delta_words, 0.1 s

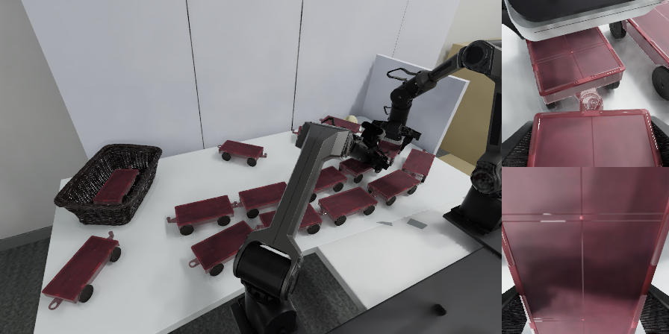R 527 529 884, 19 96 21, -75 0 66, 75. L 424 523 780, 71 54 44, 52 2 -86, 75. Camera 569, 0 58 81, 100 0 0

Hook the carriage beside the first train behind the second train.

R right 0 close 13 L left 2 down 4 tipleft 1 close 13
